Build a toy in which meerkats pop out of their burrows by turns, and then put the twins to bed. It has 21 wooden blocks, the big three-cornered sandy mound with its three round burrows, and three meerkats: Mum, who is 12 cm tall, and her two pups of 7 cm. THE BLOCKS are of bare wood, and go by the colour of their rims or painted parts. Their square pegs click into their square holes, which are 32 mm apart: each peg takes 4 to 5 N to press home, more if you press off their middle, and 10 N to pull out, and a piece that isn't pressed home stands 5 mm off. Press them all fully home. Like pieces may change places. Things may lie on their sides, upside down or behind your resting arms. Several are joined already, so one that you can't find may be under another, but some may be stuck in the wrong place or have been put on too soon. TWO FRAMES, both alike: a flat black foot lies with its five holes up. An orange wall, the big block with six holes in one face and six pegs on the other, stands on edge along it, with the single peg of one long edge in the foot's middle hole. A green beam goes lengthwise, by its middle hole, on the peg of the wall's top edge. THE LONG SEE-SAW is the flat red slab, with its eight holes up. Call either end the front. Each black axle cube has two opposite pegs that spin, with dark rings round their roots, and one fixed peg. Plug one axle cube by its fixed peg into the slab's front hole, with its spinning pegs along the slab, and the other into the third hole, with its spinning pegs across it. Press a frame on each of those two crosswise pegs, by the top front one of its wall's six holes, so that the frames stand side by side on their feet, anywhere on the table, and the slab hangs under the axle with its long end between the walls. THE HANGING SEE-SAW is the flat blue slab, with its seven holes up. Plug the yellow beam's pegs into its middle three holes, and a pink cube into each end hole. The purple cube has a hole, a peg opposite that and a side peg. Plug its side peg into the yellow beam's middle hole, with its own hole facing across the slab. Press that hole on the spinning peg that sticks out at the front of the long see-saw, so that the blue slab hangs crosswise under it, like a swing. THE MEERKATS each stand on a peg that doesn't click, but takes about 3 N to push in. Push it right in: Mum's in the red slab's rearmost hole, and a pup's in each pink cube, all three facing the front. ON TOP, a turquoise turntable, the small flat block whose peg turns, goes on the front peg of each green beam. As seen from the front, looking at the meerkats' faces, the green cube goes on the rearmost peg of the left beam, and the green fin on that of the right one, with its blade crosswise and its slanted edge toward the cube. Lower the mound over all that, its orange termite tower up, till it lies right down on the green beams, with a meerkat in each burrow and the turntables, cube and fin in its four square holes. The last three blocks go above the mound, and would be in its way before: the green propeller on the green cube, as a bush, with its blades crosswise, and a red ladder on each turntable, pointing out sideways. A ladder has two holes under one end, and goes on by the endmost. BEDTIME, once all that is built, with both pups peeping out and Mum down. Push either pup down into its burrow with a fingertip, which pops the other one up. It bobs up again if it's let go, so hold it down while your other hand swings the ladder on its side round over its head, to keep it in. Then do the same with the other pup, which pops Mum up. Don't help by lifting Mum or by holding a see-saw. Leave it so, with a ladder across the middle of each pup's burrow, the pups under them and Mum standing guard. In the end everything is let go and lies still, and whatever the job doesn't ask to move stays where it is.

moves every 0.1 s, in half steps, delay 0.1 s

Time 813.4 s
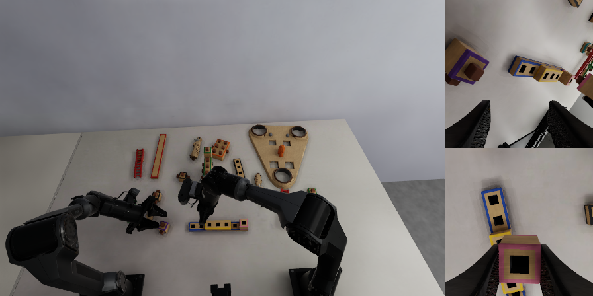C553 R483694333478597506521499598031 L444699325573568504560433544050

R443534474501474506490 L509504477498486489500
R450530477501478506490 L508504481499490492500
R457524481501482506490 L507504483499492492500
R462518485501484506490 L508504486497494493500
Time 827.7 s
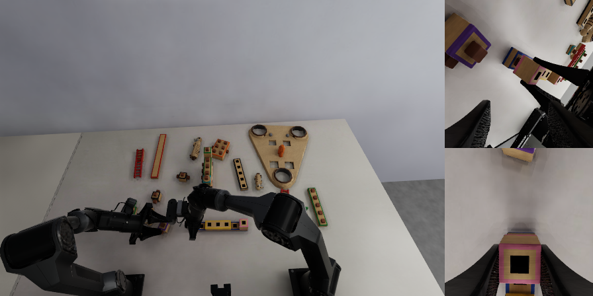C553 R469712326474596499499501600031 L446700320578561514547428551050

R502490497
R502486497
R502486497
R501488498
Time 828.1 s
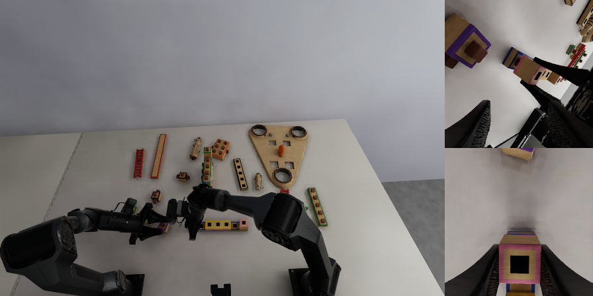C553 R470712326475597499499501600031 L446700320578561514547428551050

R498486499
R496484499
R493478503503500507490
R492476501503500507490
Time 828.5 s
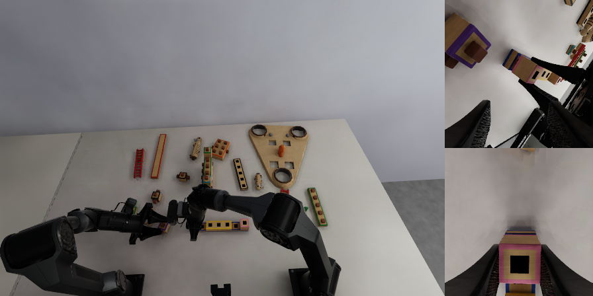C553 R471714325477597498499502600031 L446700320578561514547428551050

R492478501503500507490
R493478500504498505490
R494478501504498505490
R494478501
R494478501
R494478501
R494478501
R496482499
R497486500
R496490502
R496492502
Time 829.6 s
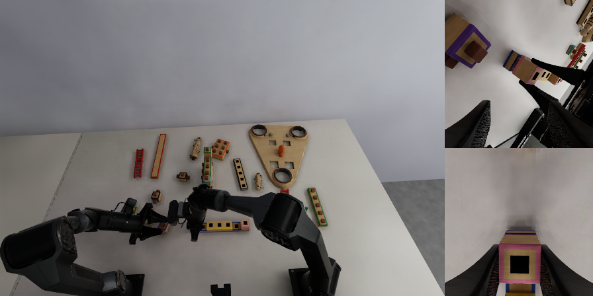C553 R472714325477597497499502600031 L446700320578561514547428551050

R496496502
R498498503
R496498502500500503490
R494498501
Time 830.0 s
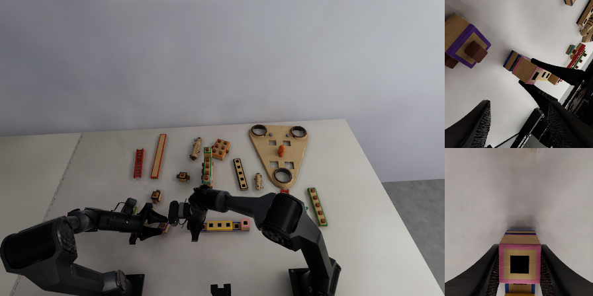C553 R472714325476597498498501600031 L446700320578561514547428551050

R494496501
R494496501
R494496501
R494498501
R494498501
R494496501
R494496501
R496498502
R494496501
R494498501
R494498501
R494496501
R494496501
R504508498498498499490
R513518492498498496490
R521530488496498492490
R528540485495498487490
R529540484493498485490
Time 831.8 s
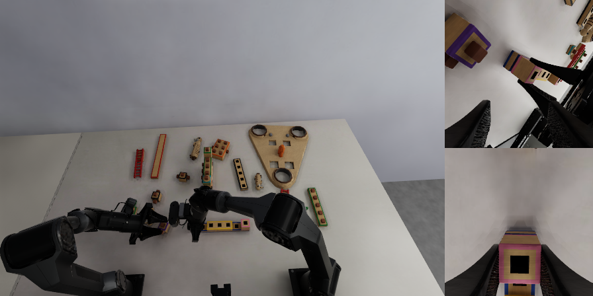C553 R472715325476597498497501600031 L446700320578561514547428551050

R532540483493498485490
R529538484493498485490
R529538484493498485490
R513518492496500495490
R497498500500500503490
hold
R501504498
R502504497
R502504497
R502504497
R502504497
R502504497
R502504497
R502504497
R502504497
